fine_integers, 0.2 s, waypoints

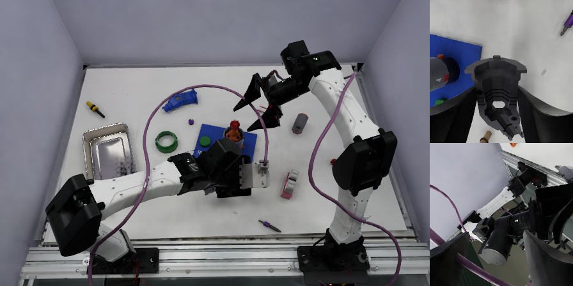R 311 -43 293, -15 85 -50, -41 -51 -75, 70. L 198 -25 132, 21 -65 -73, -96 0 -28, 51. Camera -155 47 969, 50 -1 -87, -1 -100 1
31086,-4318,29279,-20905,3668,4116,7040,19827,-2466,13193,17898,-19916,9594,5093

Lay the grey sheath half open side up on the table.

31086,-4317,29279,-20927,3648,4111,7100,18655,-2733,10915,18701,-19813,6950,1013
